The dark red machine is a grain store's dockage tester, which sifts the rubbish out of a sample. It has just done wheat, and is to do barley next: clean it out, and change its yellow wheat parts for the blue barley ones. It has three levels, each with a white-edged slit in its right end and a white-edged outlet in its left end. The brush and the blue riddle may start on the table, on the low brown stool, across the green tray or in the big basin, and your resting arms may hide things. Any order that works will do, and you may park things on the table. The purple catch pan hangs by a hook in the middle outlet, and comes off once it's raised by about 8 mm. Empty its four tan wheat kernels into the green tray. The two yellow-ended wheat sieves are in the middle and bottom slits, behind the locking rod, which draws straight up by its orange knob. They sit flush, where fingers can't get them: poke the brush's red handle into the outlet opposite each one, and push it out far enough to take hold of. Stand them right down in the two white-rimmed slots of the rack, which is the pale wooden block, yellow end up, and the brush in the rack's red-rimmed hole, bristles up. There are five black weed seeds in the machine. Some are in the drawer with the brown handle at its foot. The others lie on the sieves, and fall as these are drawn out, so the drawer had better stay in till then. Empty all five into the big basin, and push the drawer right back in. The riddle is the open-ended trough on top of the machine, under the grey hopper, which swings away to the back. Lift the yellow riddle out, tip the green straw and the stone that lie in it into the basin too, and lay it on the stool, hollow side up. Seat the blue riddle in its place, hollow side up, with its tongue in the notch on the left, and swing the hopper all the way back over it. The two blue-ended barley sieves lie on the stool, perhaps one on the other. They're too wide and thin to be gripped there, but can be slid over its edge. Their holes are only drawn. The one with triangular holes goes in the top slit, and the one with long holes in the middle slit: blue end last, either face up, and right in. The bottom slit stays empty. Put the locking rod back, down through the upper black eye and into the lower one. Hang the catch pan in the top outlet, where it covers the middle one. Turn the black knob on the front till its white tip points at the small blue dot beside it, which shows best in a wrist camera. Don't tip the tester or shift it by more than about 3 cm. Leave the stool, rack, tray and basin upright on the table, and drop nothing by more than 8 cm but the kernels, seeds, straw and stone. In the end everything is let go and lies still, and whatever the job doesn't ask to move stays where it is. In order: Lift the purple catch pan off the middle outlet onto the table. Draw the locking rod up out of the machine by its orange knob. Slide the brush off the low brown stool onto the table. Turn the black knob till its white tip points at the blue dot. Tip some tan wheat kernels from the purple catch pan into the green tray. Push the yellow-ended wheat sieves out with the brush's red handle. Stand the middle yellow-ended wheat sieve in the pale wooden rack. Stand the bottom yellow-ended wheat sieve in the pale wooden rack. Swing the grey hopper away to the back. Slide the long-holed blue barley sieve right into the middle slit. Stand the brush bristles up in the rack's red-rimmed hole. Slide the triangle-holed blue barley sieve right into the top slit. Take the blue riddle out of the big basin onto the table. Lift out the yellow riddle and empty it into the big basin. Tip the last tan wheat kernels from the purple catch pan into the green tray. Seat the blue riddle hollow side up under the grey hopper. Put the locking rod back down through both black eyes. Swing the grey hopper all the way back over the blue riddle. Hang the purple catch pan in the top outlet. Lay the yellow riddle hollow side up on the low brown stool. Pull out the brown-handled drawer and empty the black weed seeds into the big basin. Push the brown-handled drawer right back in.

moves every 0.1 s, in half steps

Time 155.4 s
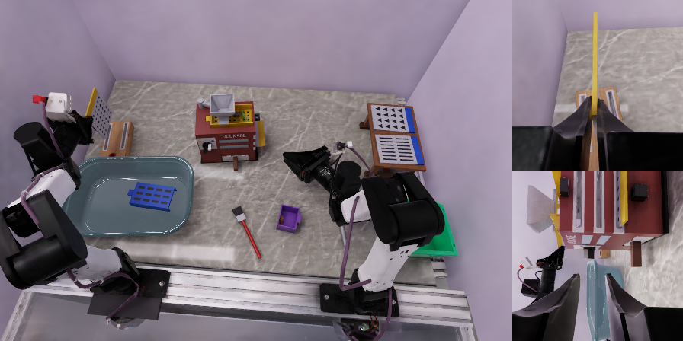C561 R525688367440508579512599500025 L381666385504509600600504495004

R473496580501510526500 L444560503500474486497
R478474565510508519500 L456550499501478490497
R475480561512506513500 L465542496499482490497
R471492558511504509500 L473532493499486492497
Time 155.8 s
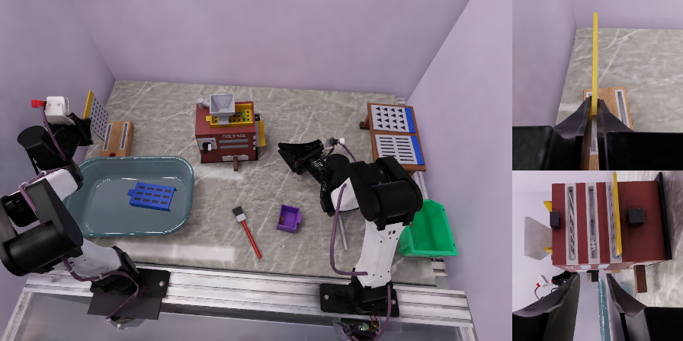C561 R521691378443505582504600496025 L378670386499507600600502500004

R464506569511502507500 L477526491497488494497
R468508556509500505500 L477530491497488492497
R471508544509500505500 L479534490495488493497
R476502535510500503500 L481532490495490493497
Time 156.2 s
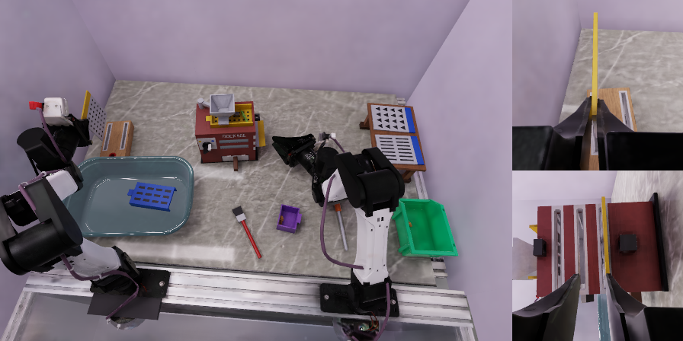C561 R517695387443504582501600496025 L376671386496507600600501503004

R474502533510500503500 L489524493495492495497
R477502527510500503500 L496508498
R479496523510500503500 L498498500
R482492518510500503500 L500496502
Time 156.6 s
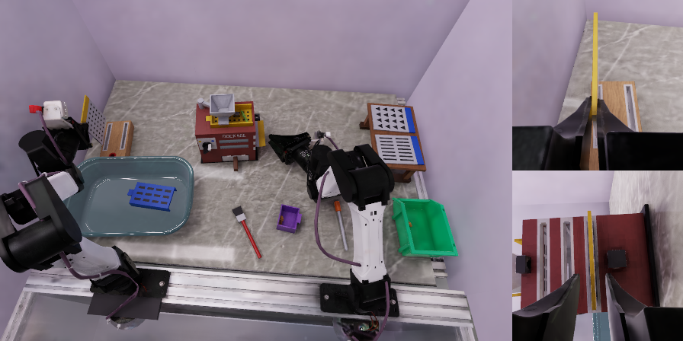C561 R515700392444504583500600495025 L375673385493509599600499507004

R484488516510500501500 L504498502
R484488514510500501500 L504498502
R484488514510500501500
R483494512510498501500
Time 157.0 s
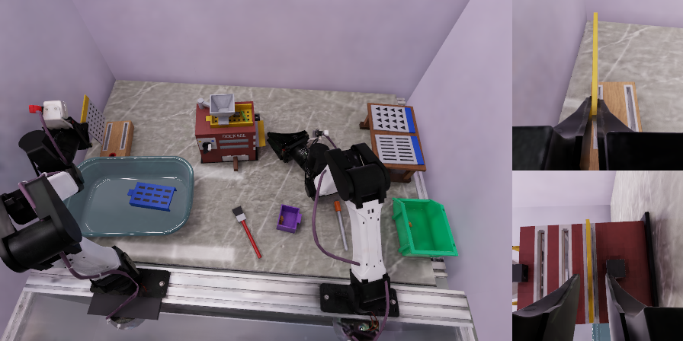C561 R514700394444503583500600496025 L375673385493509599600499507004

R485494508508498501500
R488490503508498501500
R488484501510498501500
R488480499510498501500
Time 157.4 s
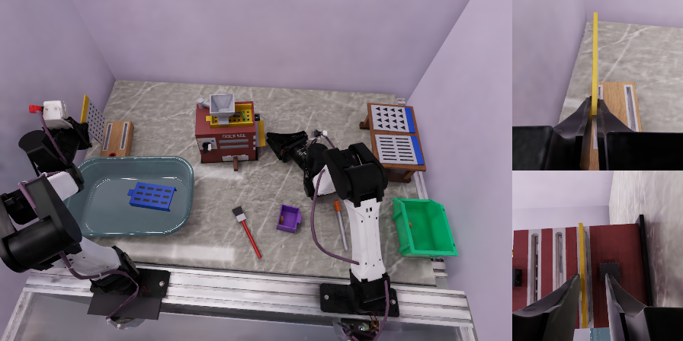C561 R514702395444503583499600495025 L375673385493509599600499507004

R488480499510498501500
R490480499510498499500
R492482499510498499500
R494484501508500499500
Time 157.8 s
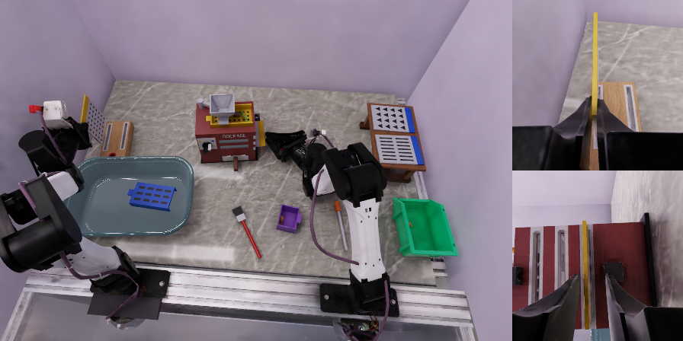C561 R512701395444502582499600497025 L375673385493509599600499507004

R498488500508500499500
R500492500
R500496500
hold
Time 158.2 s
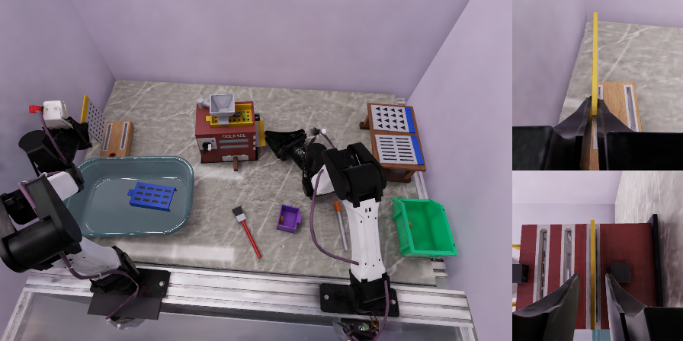C561 R512699395443499582499600500025 L375673385493509599600499507004

hold
hold
hold
R484502500498500500494 L504506502
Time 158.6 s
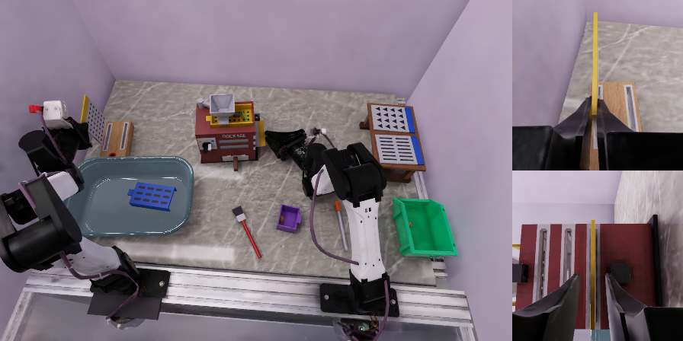C561 R512699395444499583500600501024 L375673385493509599600499507004

R468500500498500500494 L510514501
R454502500498500500495 L508514501
R447506498 L506514501
R466514500494502499500 L504508503
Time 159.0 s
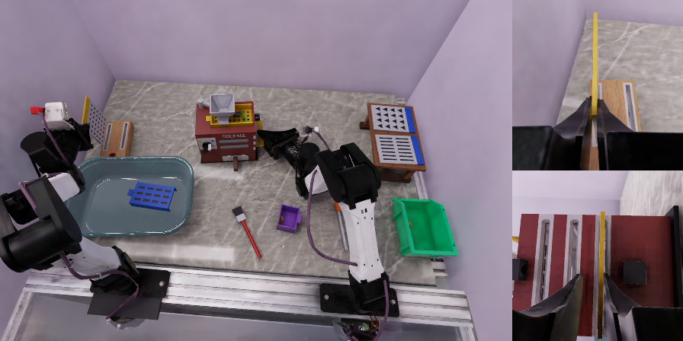C561 R505697395443497582499600503019 L375674385493509599600499507004

R486520504492504499500 L502506504
R500520504492504499500 L504508503
R498518502492502499500 L504518503
R498516500494500499500 L504526502
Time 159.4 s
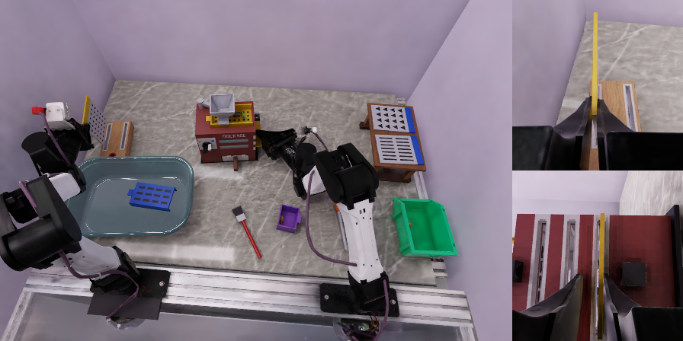C561 R504697395444497583499600503019 L376675385493508599600499507004

R498516500494500499500 L502524500
R498516500494500499500 L500520500
R500514500494500499500 L498510502
R500510500 L498512502
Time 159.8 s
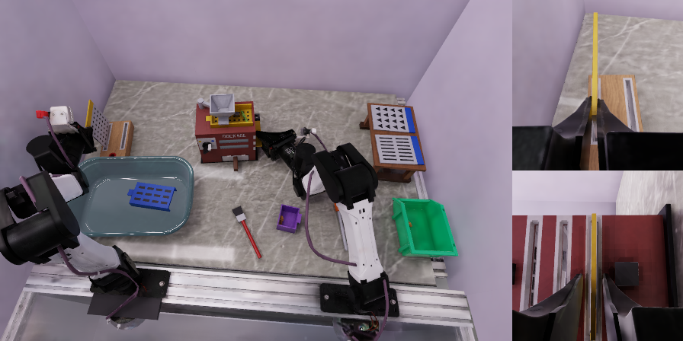C561 R504699395444499583500600501019 L376678385493509599600499507004

R500504500 L498512500
L499508494496500500497
L499502488494500501497
L498498486494500499497
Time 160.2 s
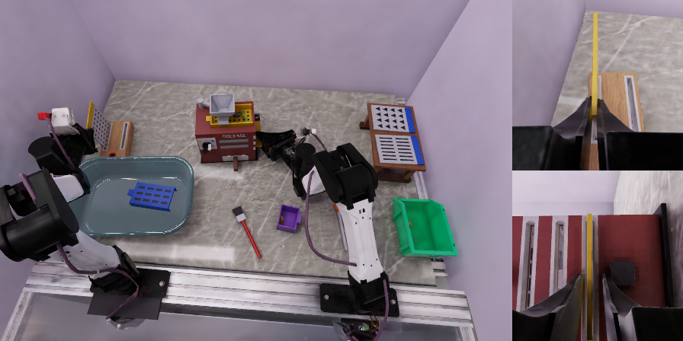C561 R504699395444500583500600500019 L375680385493510599600499507004

L498498486494500499497
L499494488
L501492490
L501494492
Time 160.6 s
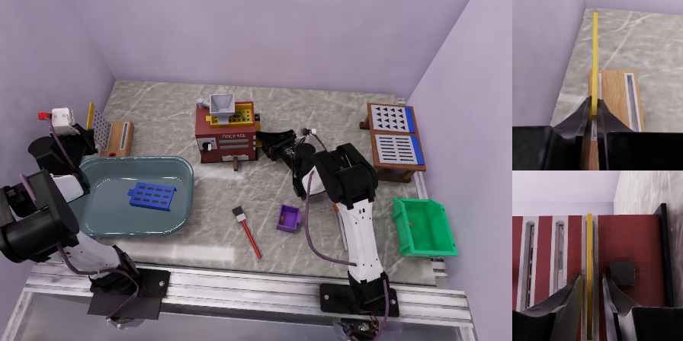C561 R504699395444500583500600500019 L376680385493511599600499508004

L501494492
L501494492
L501496492
L499498494
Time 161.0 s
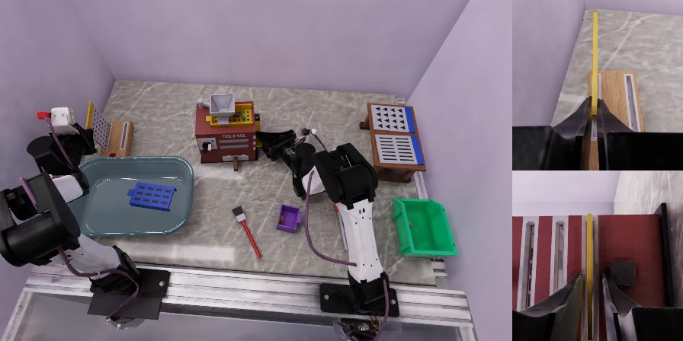C561 R504699395444500583500600500019 L376679384493511599600499508004

L500504496
L498506498
L498506498
L498506498
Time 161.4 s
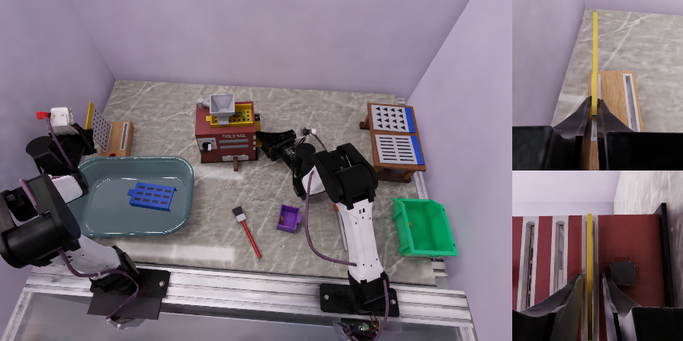C561 R504699395444500583500600500019 L376679384493511599600499507004

L498506498
L500506500
L500506500
L498506500
L498506500
R500498498500500500480 L500506504494498499497
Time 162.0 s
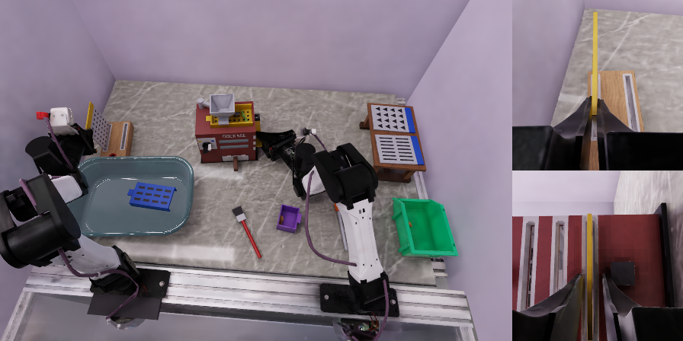C561 R504699395444500583500600500015 L376679384493511599600499507004

R500498498500500500480 L503508510490500499497
R500498498500500500488 L502508514486500498497
R500504498 L504510516484500500497
L504512516482500500497
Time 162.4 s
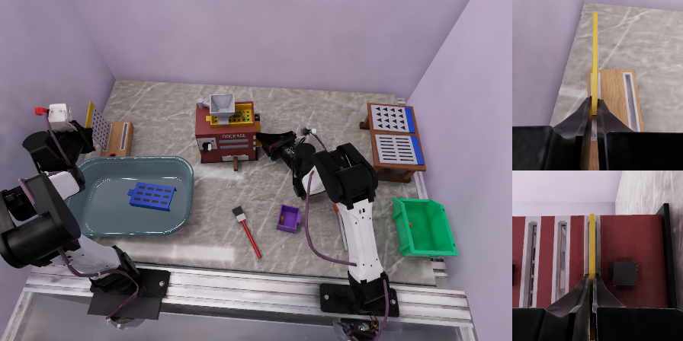C561 R504699395444500583499600500004 L375679385494516599600498506004

L502514516482498502497
R520500502 L502522516484498502497
R543500507 L502530516486498502497
R565500508 L500536516486498502497
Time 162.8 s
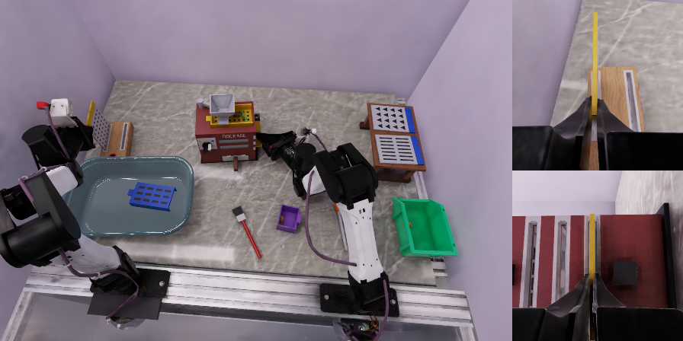C561 R505699395443499582499600500004 L375679386494521598600498507004

R581500506 L500542518486498500497
R581500504 L502538516488500499497
R573500503 L504528514492500501497
R565498502 L503518510
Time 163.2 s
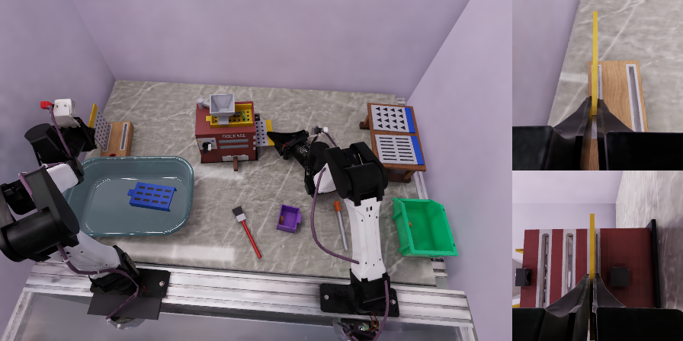C561 R515699396442499582498600500004 L375683387494525597600498507004

R561498503 L503514510
R561498501 L503514510
R563498501 L503514510
R548498500 L503512510
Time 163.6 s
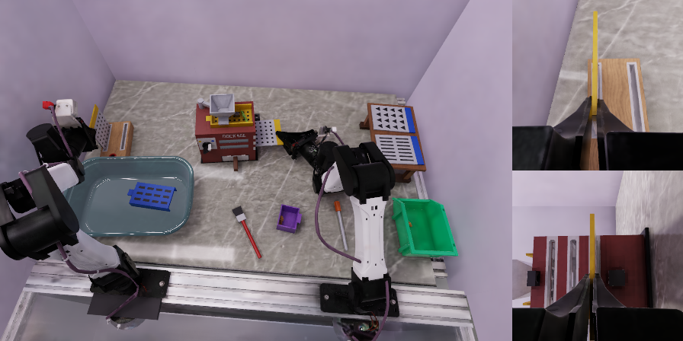C561 R522699397442499582498600500004 L375684388493526596600498507004

R544496499 L503506508
R540496499 L501496506
R540496499 L500494504
R534496498 L500494504
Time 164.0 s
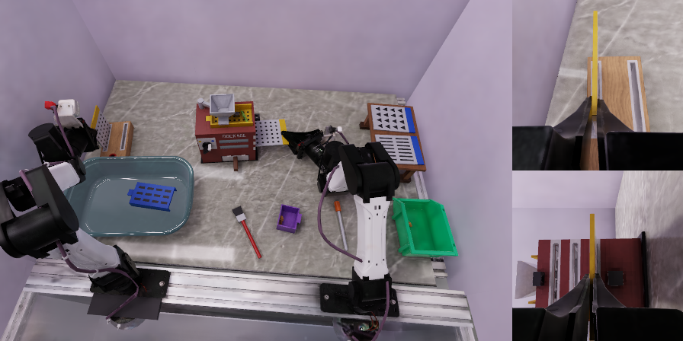C561 R526699397443499582498600500004 L375685388493527596600499507004

R532496498 L500494504
R530496498 L500494504
R532496498 L500496504
R534496498 L500496502
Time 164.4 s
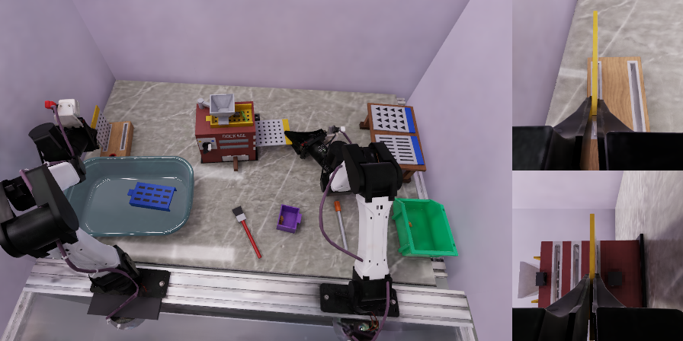C561 R529699398443499582498600500004 L375685388493527596600499507004

R532496498 L498496502
R526496497 L498496502
R520496498 L498496502
R516496496 L498496502
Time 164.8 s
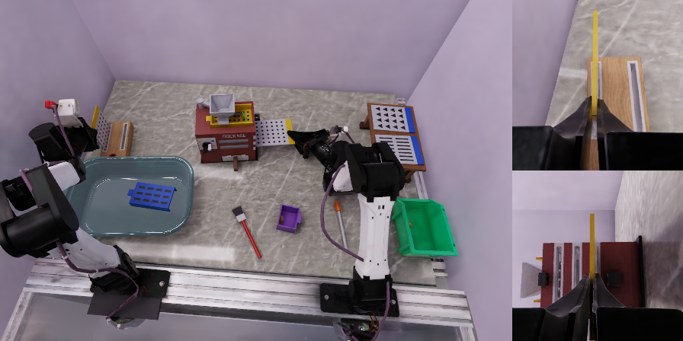C561 R531700398443499582498600500004 L375685388493527596600499507004

R514496496 L500496502
R514496496 L498496502
R514496498 L498496502
R514496498 L498496500
R508492499 L500496500
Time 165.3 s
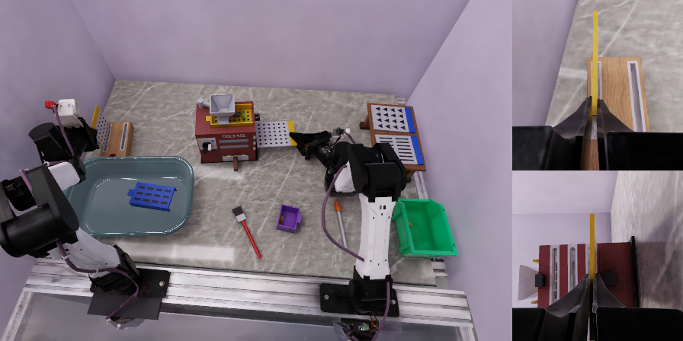C561 R533702397444502583499600497004 L375685388493527596600499507004

R500482502 L500496502
R498476502508500499496 L500496502
R494480501508500499496 L500496500
R496488500
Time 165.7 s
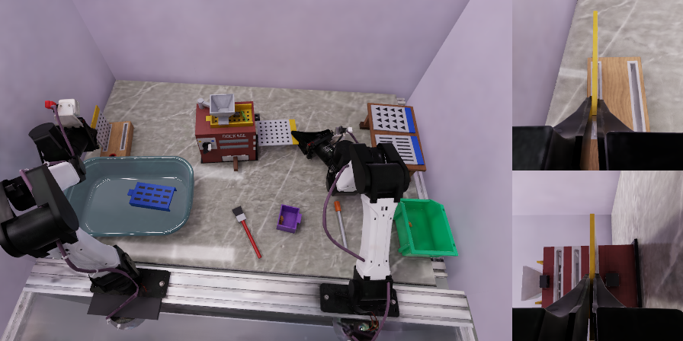C561 R534700398445501583500600498004 L375685388493527596600499507004

R496496500
R496496498 L500496502
R496496498 L500496502
R496498498 L500496500
R496498498
hold
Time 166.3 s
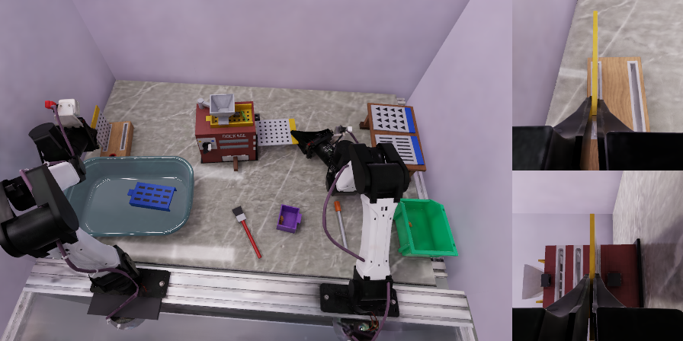C561 R533699397444500583500600500004 L375685388493527596600499507004

hold
hold
R500504502
R500504502
R509488477 L500498500500500500517
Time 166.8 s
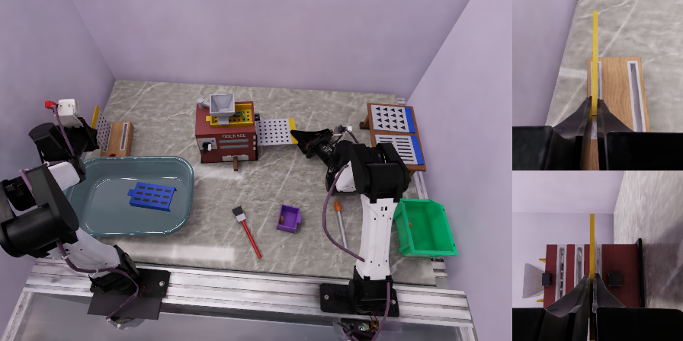C561 R533699397444500583500600500004 L375685388493527596600499507004

R517472454500500498496 L500498500500500500517
R524454433 L500498500500500500515
R524446451 L502504498
R524440449508498497496 L502508496
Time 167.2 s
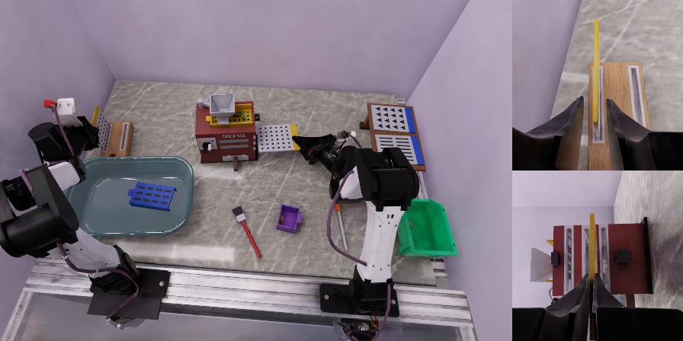C561 R534693389444501583500600499004 L375684389493525597600500507020

R527454442505498495496 L502508496
R529466422 L502508496
R521474439 L502508496
R515474438503496492496 L502506498
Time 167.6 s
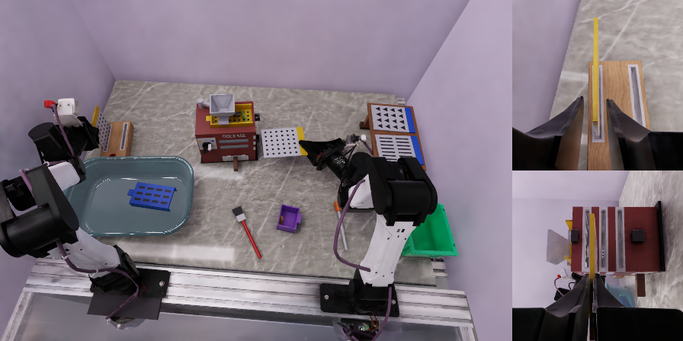C561 R538687379444500583502600502004 L375684389493526596600499507020

R510480432503494488496 L500504498
R508484414502492484496
R493482424507484475496 L498478484
R481488440510480465496 L496454468
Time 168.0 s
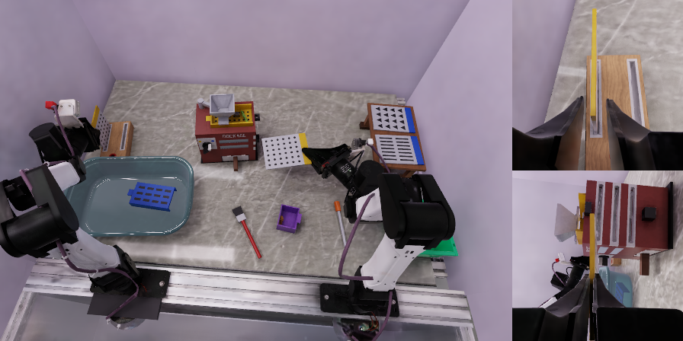C561 R538680368440499580510599509004 L376686388493529596600498507020

R471504463509478461496 L513430456502506502500
R469518476505478459496 L533410454505516505500
R470530483498480466496 L535424457503518506500
R471526489500478466496 L556454461497530504500
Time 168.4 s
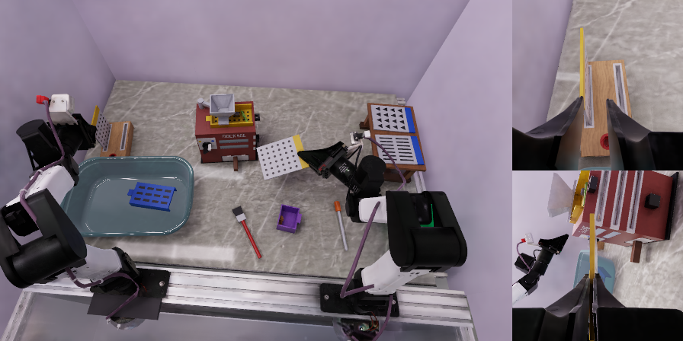C561 R534678364433504574526595519004 L380673382498526597600500502020

R473510491506478465496 L570478463492538503500
R477502493507480471496 L567492470490536503500
R472494487510478469496 L577484467493542505500
R472494481510476469496 L583476466495546507500
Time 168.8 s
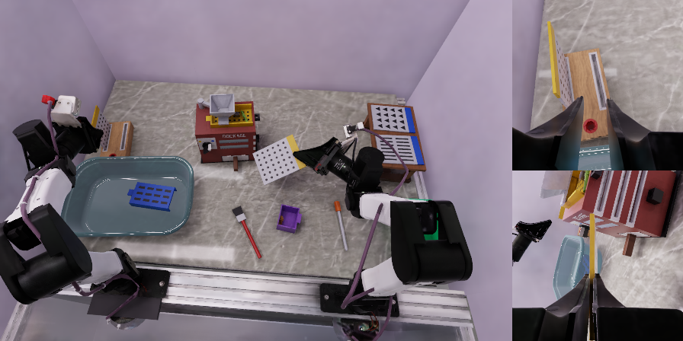C561 R530676363427509568537588529004 L388672378512531595599500488020

R476500483507478473496 L575476471498542504500
R475492479511476473496 L583472470499546506500
R475490475513474470496 L589474467498548504500
R479494476509478475496 L577478471497542504500
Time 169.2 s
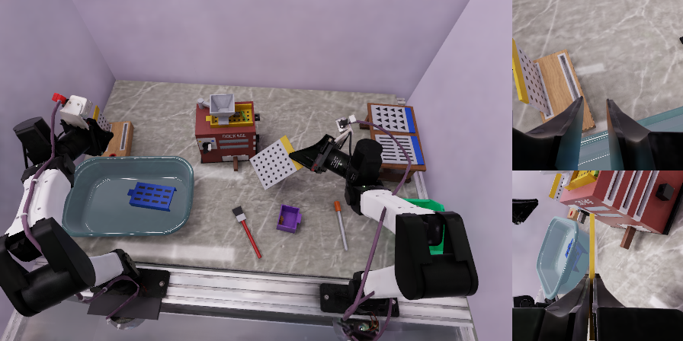C561 R527673360422513562545579541004 L398668374528533590595502469020

R476484469513474474496 L585476466498544504500
R478484464513474474496 L588476461497546504500
R480490468509476477496 L576480465498542504500
R479482462511474476496 L582476462498544504500
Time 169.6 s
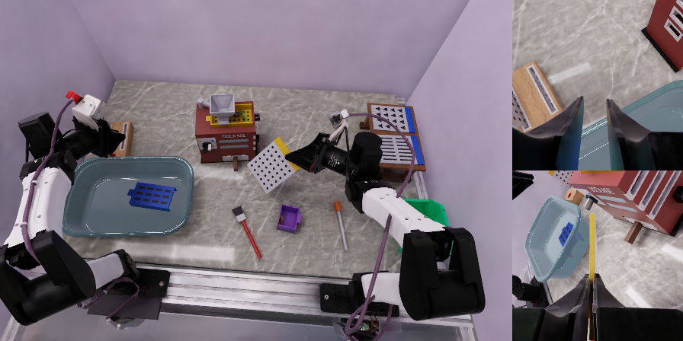C561 R524668356418515555549569554004 L409665370543535583588504453020

R481480456513472476496 L586478459496546502500
R483486460510476479496 L576482463496542502500
R482480452513472478496 L582478460496544502500
R483478446515470478496 L585478455496546500500
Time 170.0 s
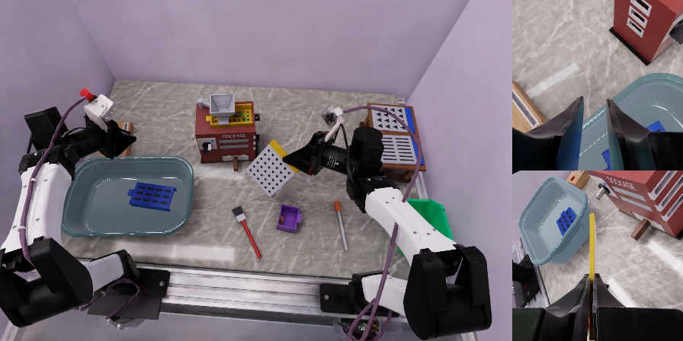C561 R521663351414519548549557566004 L419662367557538573578505437020

R486484451510474483496 L576480459496540500500
R487476443514472482496 L581478456496544500500
R486474437516470482496 L583480454496546500500
R489480443510472485496 L572484459496540498500
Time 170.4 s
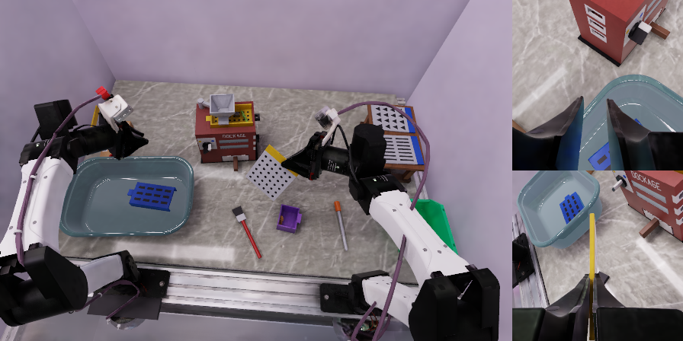C561 R519658345411521540545544578004 L430658363568540561564506424020

R488474435514470484496 L577484456494544499500
R491474429516468484496 L579488454490544499500
R492482434510472487496 L572492461490540497500
R493476424514468486496 L577488456490542497500
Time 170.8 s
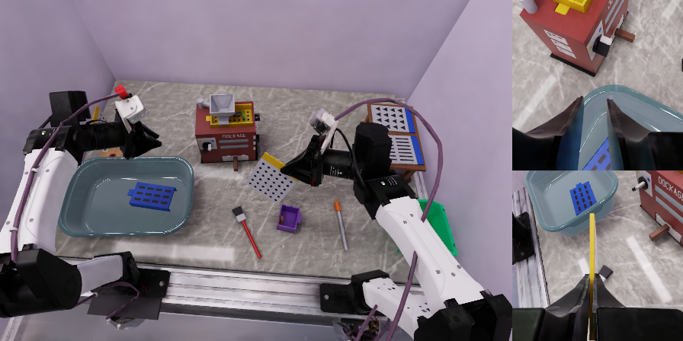C561 R518652337408522532538530588004 L441655358577543547549507413020

R494474418514466486496 L577488452490544497500
R495482428511470489496 L568490460490538497500
R493478424513468490496 L575486455490542497500
R492480420515466490496 L575488453488542497500
